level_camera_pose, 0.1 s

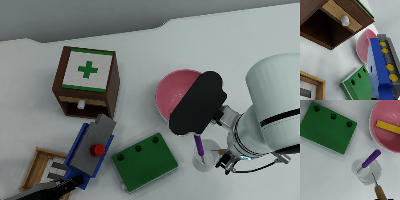R 147 631 196, 5 98 18, 60 -17 79, 12. L -146 687 158, 76 45 47, 60 -77 -23, 19. Camera 806, 0 90 43, 100 0 0
R537658299505598518560483579012 L464672290576545547560423477019

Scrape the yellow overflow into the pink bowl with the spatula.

R536669300503598520558482579000 L464672290576545547560423478000
